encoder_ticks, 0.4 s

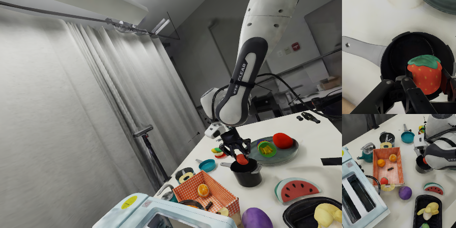R joints -12 20 1 -118 -12 140 -94, 588 -132 111, 1 -14 -99, -100 -5 -1, 39. Camera 343 449 469, 66 -75 -6, -69 -58 -44
1915,2279,2061,708,1907,3646,980,39

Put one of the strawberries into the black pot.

1910,2312,2057,733,1924,3636,1061,0
